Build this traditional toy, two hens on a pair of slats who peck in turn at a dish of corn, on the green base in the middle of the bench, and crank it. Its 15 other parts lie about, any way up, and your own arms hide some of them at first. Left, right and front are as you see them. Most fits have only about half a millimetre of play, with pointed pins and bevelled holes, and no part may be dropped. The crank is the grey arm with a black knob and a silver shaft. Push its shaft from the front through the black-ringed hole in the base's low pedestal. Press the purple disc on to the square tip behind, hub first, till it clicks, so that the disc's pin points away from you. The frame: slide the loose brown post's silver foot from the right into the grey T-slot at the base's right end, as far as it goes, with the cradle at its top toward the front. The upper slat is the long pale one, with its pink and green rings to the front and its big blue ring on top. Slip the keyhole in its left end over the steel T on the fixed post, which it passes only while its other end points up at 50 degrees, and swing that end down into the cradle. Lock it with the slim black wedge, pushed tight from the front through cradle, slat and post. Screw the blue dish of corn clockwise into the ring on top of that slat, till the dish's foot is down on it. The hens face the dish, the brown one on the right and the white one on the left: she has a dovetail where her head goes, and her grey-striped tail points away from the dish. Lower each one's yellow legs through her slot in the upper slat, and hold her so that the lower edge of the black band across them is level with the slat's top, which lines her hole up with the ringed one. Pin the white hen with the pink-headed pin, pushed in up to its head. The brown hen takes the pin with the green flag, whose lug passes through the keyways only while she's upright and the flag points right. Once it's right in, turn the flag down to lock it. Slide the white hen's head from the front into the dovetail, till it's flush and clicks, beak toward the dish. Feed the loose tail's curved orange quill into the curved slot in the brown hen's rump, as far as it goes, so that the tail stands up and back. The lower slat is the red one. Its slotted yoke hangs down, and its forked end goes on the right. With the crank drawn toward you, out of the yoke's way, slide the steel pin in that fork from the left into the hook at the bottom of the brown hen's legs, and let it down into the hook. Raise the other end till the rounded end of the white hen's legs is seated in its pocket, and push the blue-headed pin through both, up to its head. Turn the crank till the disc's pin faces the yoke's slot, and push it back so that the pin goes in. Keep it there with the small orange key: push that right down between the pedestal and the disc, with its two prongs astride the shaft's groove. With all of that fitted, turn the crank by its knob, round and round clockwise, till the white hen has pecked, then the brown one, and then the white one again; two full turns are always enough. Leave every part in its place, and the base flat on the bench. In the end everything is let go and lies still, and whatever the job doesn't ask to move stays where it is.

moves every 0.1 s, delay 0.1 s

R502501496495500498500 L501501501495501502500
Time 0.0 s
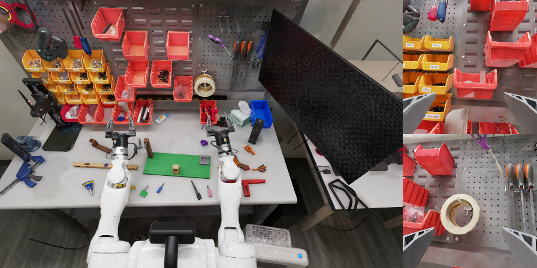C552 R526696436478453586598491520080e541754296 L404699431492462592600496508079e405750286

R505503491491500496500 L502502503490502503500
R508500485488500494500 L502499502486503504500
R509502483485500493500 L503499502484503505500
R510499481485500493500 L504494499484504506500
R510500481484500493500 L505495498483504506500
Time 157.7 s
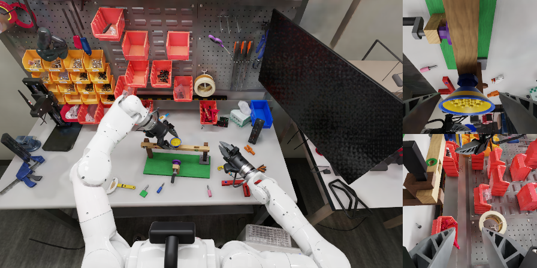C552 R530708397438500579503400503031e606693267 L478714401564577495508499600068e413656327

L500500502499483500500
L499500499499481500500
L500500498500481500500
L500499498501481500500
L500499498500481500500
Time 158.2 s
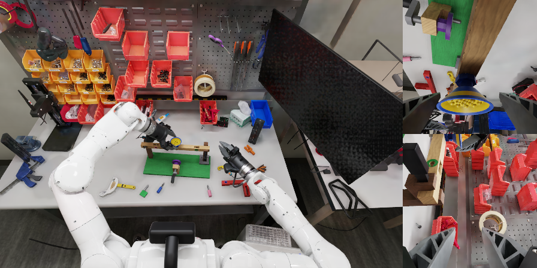C552 R530708397438500579503400503031e606693267 L477714402563576514478500597068e404650319

L500499498500482500500
L500500499500482500500
L501499499500481500500
L501499499501481500500
L500498499501482500500
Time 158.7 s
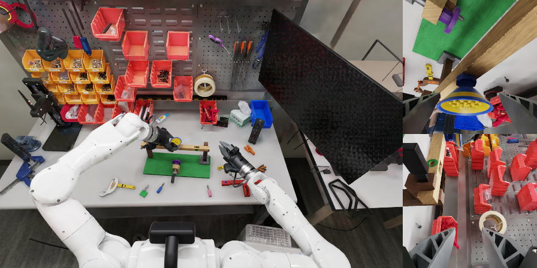C552 R530708397438500579503400503031e606693267 L477715403554576535444501583068e396647310

L500499499500481501500
L501499499500489501495
L501499498501498501495
L500499499501500500494
L500499500500500500494
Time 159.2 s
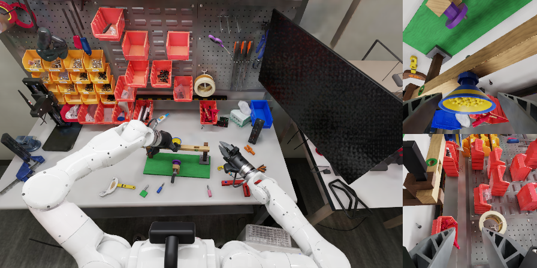C552 R530708397438500579503400503031e606693267 L477714403546576545429501570064e394645307

L500500501500500500494
L499500502500500500494
L499500501501500500494
L499500501501500500494
L499500501500500501495
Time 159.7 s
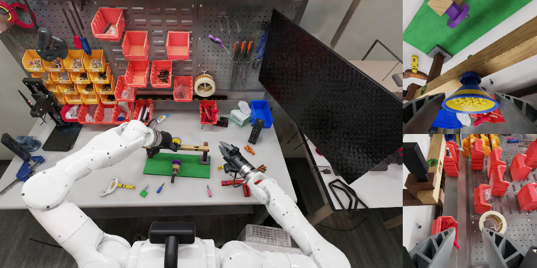C552 R530708397438500579503400503031e606693267 L477714403546576545429501571058e394645307

L499500501500500501495
L499500501500508500507
L500500500500516500500
L499499501500519499500
L499499501500519500500
